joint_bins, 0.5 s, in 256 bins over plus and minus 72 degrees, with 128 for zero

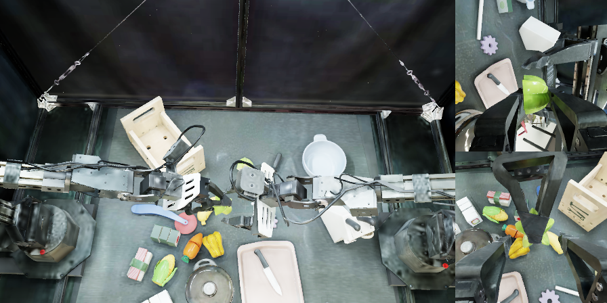R joints -6 -4 27 4 12 -3, 37 22 210, 5 81 -58, 100 -7 -1, 58. L joints 5 -15 37 -1 10 -83, 37 33 221, 7 -83 -55, -4 -56 83, 25. Camera -238 18 1021, 45 1 -89, 3 -100 0

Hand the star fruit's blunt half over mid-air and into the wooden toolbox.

128 121 131 127 132 129 254 131 123 126 113 140 148 0
